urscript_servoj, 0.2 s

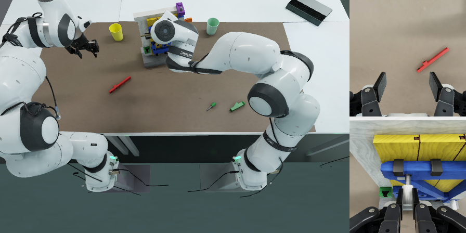R joints 49 10 -6 -106 -44 148 64, 559 85 263, 69 16 -71, 22 -98 0, 15. L joints -8 -25 5 -134 2 117 -5, 451 425 234, 11 1 -99, 8 -100 0, 69. Camera -226 3 1034, 40 0 -92, -1 -100 0
servoj([0.8599, 0.1682, -0.0979, -1.8508, -0.7638, 2.5821, 1.1207]) # right
rq_move(212) # right
servoj([-0.1331, -0.4365, 0.0803, -2.3462, 0.0392, 2.0348, -0.0816]) # left
rq_move(55) # left

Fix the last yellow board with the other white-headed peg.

servoj([0.8467, 0.1962, -0.0943, -1.8163, -0.7429, 2.5823, 1.0929]) # right
rq_move(254) # right
rq_move(54) # left
